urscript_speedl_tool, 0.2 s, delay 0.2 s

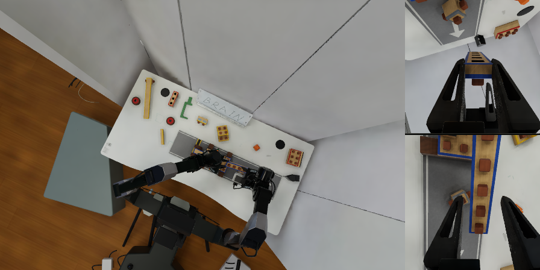R 214 1243 -69, -35 85 39, 33 -28 90, 45. L 131 1274 -23, 74 67 -7, 36 -30 88, 31. Camera 1430, 0 99 11, 100 0 0

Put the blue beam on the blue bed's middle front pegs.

speedl(in_tool([-0.001, 0.000, -0.001, 0.00, 0.00, 0.00]), a=5) # right
rq_move(136) # right
speedl(in_tool([-0.023, -0.014, 0.020, -0.01, -0.02, -0.06]), a=5) # left
rq_move(255) # left
